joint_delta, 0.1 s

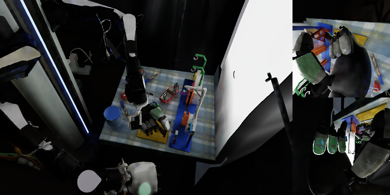R joints -50 -38 86 -56 38 28, 431 -378 127, -19 73 -66, -98 -12 15, 66, tips 47 123 71, 58 36 85, 27 85 -4, 45 78 -12, 57 81 -32. L joints 12 -116 90 17 65 -154, 502 -187 96, 98 -7 -19, -20 -2 -98, 35, tips 37 -104 74, 40 -46 80, 18 -76 6, 34 -76 -8, 48 -75 -21. Camera 505 -573 815, -13 59 -79, 98 21 0

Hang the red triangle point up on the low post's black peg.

R500500500500500500505t500500500i500501500 L501493524495493520485t500500500i500500500
